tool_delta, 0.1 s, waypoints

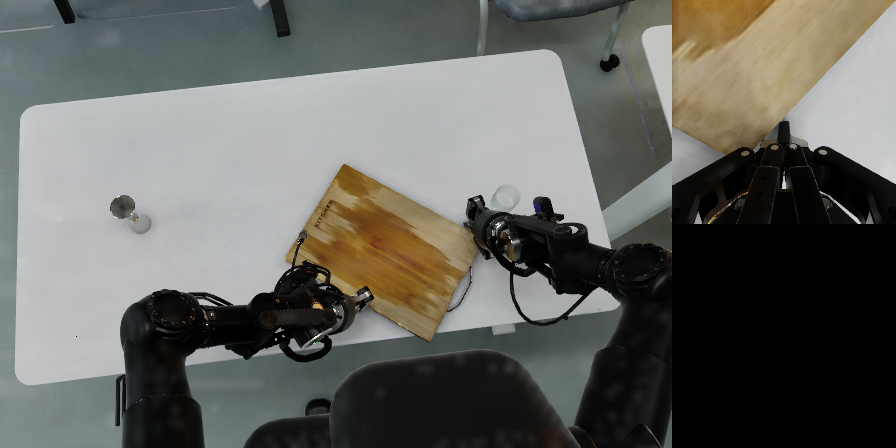R 275 1187 357, -13 92 38, -30 -40 87, 0. L 39 1189 184, 33 92 20, 79 -39 48, 0. Camera 1206, 0 96 29, 100 0 0

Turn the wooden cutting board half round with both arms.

R503463482501504491500 L533491495500505490501
